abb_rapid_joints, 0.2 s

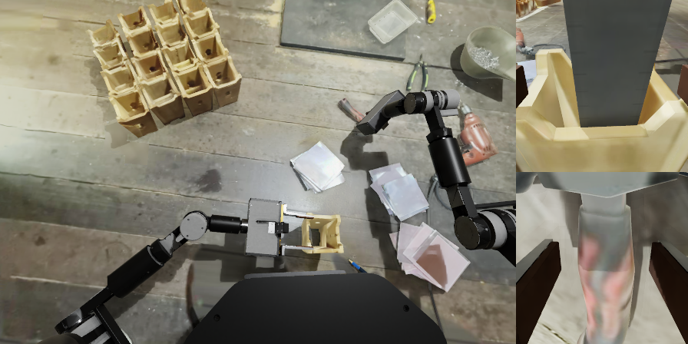R joints 141 -92 -94 -38 2 69 139, 690 -305 25, 34 2 -94, -67 71 -22, 43. L joints -91 -84 143 -99 -80 45 76, 288 -36 173, -12 -99 -12, -99 12 0, 73. Camera 222 126 945, 29 -4 -96, -4 -100 3
T_ROB_R: MoveAbsJ [140.7,-91.6,-93.6,-38.3,1.8,69.3,138.6], vmax, fine, tool0;
T_ROB_R: g_MoveTo 43.2;
T_ROB_L: MoveAbsJ [-90.9,-84.0,142.8,-99.4,-79.7,44.9,75.7], vmax, fine, tool0;
T_ROB_L: g_MoveTo 73.1;

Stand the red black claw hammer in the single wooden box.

T_ROB_R: MoveAbsJ [137.1,-89.3,-89.3,-41.3,10.5,66.6,131.6], vmax, fine, tool0;
T_ROB_R: g_MoveTo 41.3;
T_ROB_L: g_MoveTo 73.9;
